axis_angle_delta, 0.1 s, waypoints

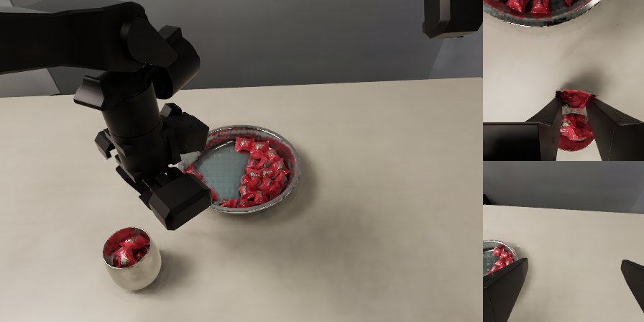R 351 -286 309, 77 0 -63, -1 -100 -1, 86. L 290 110 109, -1 1 -100, -81 -58 0, 20. Camera 0 16 464, 71 -6 -70, -11 -99 -3

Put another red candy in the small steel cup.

right position: 0.0 0.0 0.0; rotation: -0.15 -0.73 -0.67 0.1
left position: -4.1 3.7 0.3; rotation: 0.63 -0.02 -0.78 0.2; gripper: 1.5
